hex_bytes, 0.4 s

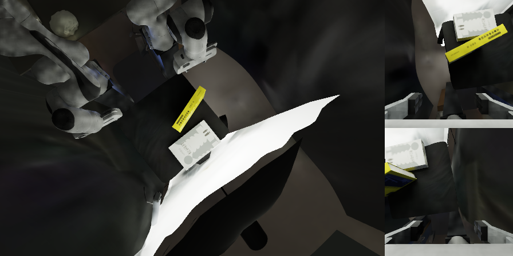R -392 896 88, 4 100 5, -88 6 -47, 78. L 17 901 365, 2 100 -4, -88 0 -48, 78. Camera 1209, 0 100 7, 100 0 0

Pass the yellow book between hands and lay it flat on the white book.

9D46AA7ABA5674DA800009747D092C7928A1B47000
